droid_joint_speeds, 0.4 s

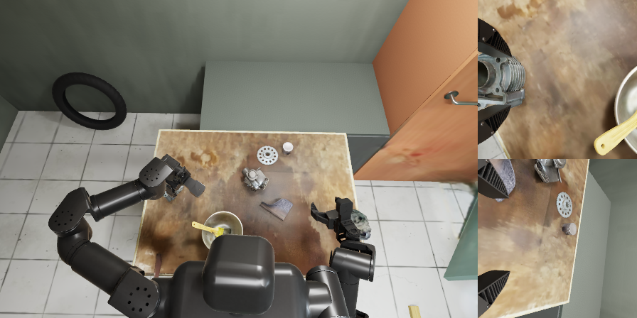R joints 24 -15 -31 -154 -6 72 39, 368 -341 146, 79 20 -58, 25 -97 0, 94. L joints -95 63 -104 -121 -9 26 -80, 416 255 129, 5 9 -99, -83 55 1, 69. Camera 23 3 1242, 43 0 -90, 2 -100 1

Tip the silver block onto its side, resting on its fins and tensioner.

[0.00, 0.00, 0.00, 0.00, 0.00, 0.00, 0.00, 0.00, -0.03, 0.21, -0.03, 0.11, -0.06, -0.29, 0.04, 0.26]
